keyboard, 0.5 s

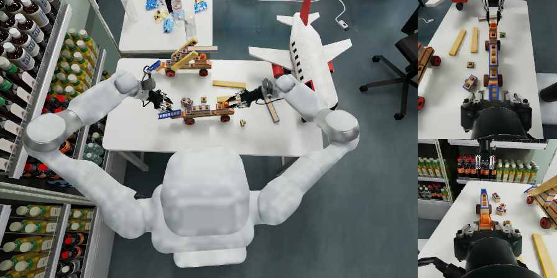R 83 1077 547, -86 50 -7, -9 0 100, 31. L -191 1066 529, 50 87 5, 10 0 -100, 41. Camera 1216, -1 95 32, 100 1 0

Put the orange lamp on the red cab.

R> a1 r5 w2 x31
